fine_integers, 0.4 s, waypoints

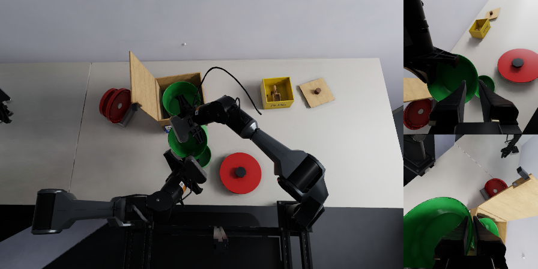R 282 127 260, 7 67 -74, 81 39 44, 7. L 166 70 252, 72 -35 -60, -67 -58 -47, 22. Camera -1 1 1031, 30 5 -95, 1 -100 -5
28248,12747,25997,-12626,-23875,-9755,737,16560,6996,25162,-23578,13981,-13658,2243

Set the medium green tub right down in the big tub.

28812,13580,26817,-12768,-23447,-10414,0,16550,6986,24762,-23475,14005,-13587,2320
